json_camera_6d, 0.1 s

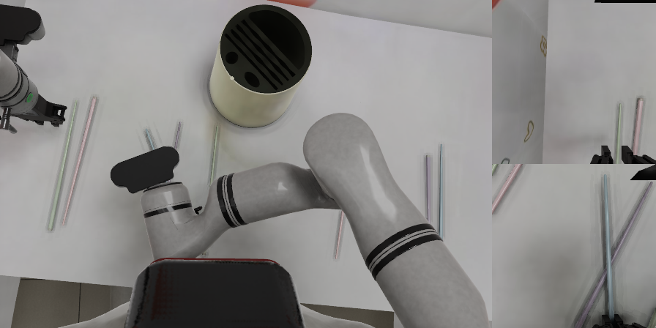R -119 107 882, -10 14 99, 93 -35 14, 6. L -338 -76 828, -10 15 98, 99 10 8, 19. Camera 905, 9 -14 -99
{"right": {"position": [-0.119, 0.107, 0.882], "rotation": [-0.360, -0.928, 0.093, 0.928, -0.346, 0.140], "gripper": 0.006}, "left": {"position": [-0.338, -0.076, 0.828], "rotation": [0.084, -0.984, 0.160, 0.992, 0.098, 0.082], "gripper": 0.019}}

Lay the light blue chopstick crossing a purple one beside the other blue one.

{"right": {"position": [-0.119, 0.106, 0.878], "rotation": [-0.359, -0.929, 0.092, 0.928, -0.345, 0.139], "gripper": 0.000}, "left": {"position": [-0.338, -0.076, 0.828], "rotation": [0.085, -0.984, 0.160, 0.992, 0.099, 0.081], "gripper": 0.019}}
